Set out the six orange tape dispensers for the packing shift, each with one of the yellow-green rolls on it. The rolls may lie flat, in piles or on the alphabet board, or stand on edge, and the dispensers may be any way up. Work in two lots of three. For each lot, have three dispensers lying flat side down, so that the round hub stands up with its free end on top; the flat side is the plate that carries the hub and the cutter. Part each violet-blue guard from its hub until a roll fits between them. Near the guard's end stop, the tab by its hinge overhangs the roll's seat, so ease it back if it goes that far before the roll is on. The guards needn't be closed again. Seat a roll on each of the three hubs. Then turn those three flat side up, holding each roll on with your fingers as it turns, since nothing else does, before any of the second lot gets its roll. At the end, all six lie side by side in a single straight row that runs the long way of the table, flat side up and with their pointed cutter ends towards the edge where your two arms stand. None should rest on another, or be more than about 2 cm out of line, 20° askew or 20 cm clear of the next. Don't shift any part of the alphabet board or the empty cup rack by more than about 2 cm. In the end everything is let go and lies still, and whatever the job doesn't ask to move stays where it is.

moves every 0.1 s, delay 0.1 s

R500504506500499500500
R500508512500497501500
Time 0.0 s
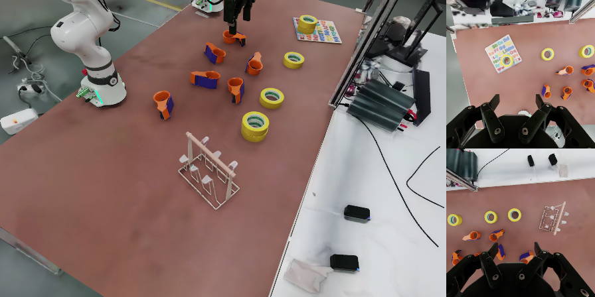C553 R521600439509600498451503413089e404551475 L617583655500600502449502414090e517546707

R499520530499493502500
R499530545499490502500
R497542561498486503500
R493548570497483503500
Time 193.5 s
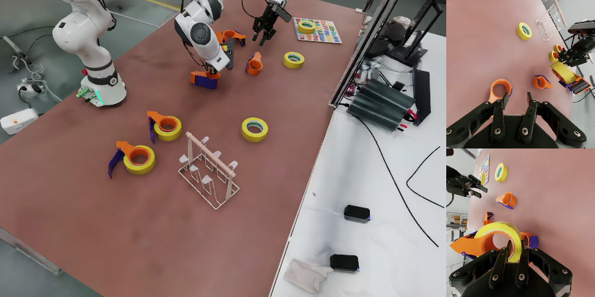C553 R505680505519579558508558419028e406551480 L558678554462578450419446478050e530564673

R459520445461441486490 L522526489529513484500
R460519445464439492490 L523527488530513485495
R461519445467438497490 L524527488530514485500
R465518453473444501490 L523526487528512487500
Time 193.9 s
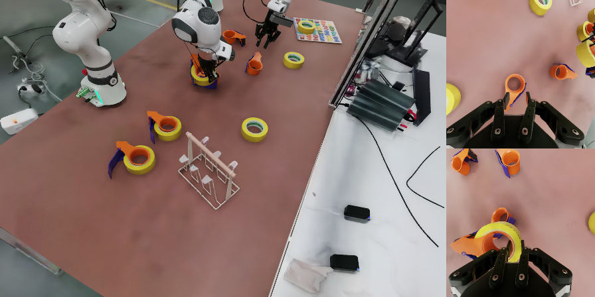C553 R496688489502596527564520426028e404550481 L564683555474595481407470478045e528572663

R469517459478451503490 L521524487525511488500
R477524471486466504490 L516527489519508491500
R482531481492478504490 L511530491513506494500
R488531489496487502490 L506529494508503496500
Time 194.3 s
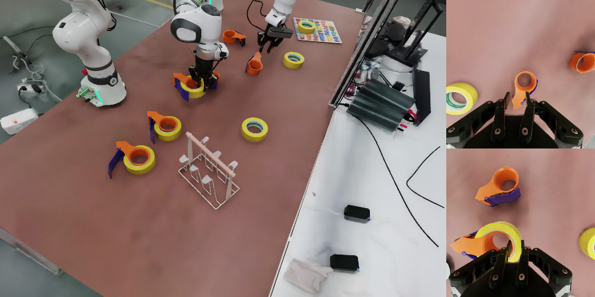C553 R489693478492600503591508459027e405551481 L569689553484599506403485483043e528586652

R492529493498492501490 L503525498505502498500
R493520495499495501490 L501515500503501499500
R493511495499496501490 L501506500
R494503495499497500490
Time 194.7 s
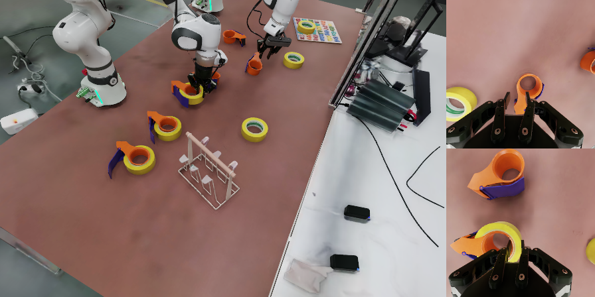C553 R488701477491600501593509465027e410553479 L570696552486598510402487484043e528593648

R495500495499497500490
R495499495499497500490
R494499495499497500490
R494499495499497500490 L498502501
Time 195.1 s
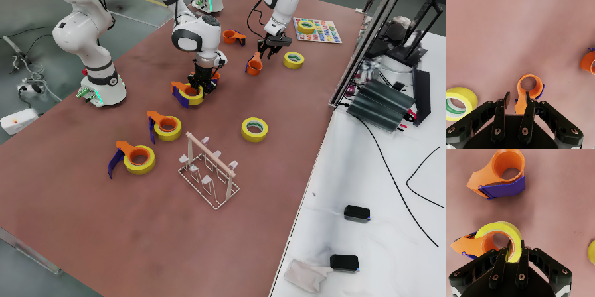C553 R488702477491600501593509465027e411553479 L570696552486599510402488484043e528594648

R494499495499497500490 L499502500
R494499495499497500490 L499502500
R494499495499497500490
R494499495
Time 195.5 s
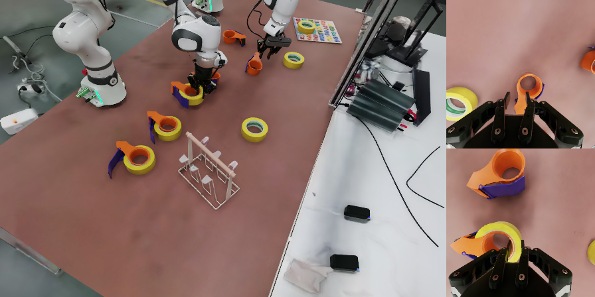C553 R488702476491600501593509466027e411553479 L570696552486598511402488485043e528594648

R494499497
R495499498
R496498499
R497498500
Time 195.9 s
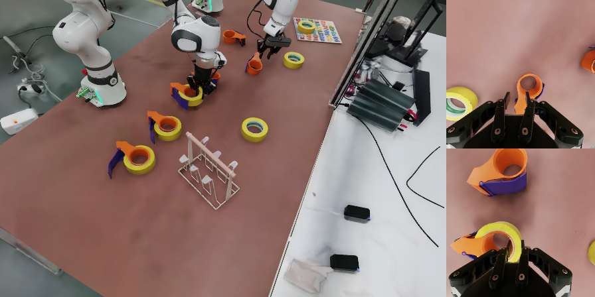C553 R488702476490600501594509467027e411553478 L570696552486598511402488485043e528594648

R497497500
R497497500
R497497500
R497497500
R497497500
R497497500
R498497500
R498497499
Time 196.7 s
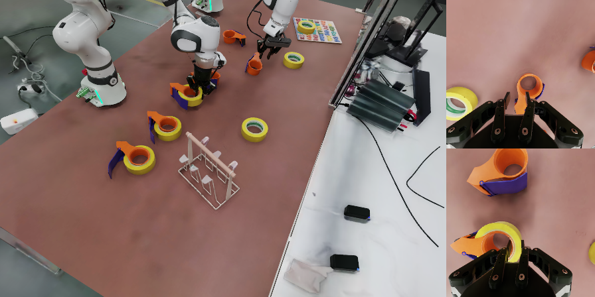C553 R487702476490600501594509467027e411553479 L570696552486598511402488485043e528595648

R499497500
R500498500
hold
hold
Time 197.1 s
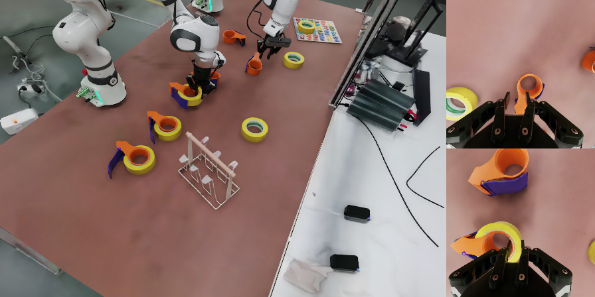C553 R487702475491600500594509467027e410553479 L570696552486598512402488485043e528595648

hold
R500504499500504500490 L499509500
R499508498501507501490 L497518499500499501500
R499513497502511501490 L496528499
R500518497503513501490 L495534498
R501519498503513501490 L495535495498498501500
R502520501504512502490 L495533494498498501500
